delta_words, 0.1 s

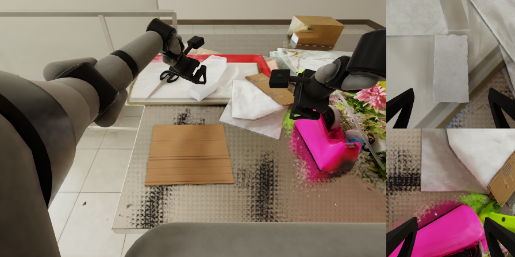R 289 341 418, -2 90 43, 31 -40 86, 72. L 9 383 630, 48 78 40, 72 -10 -68, 83. Base. Camera 482, 0 72 69, 100 0 0

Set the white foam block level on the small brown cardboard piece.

R right 17 away 49 tipaway 6 ccw 2 tipright 7 open 13 L right 21 up 2 away 22 tipaway 4 cw 2 tipleft 2 open 2 B500500500
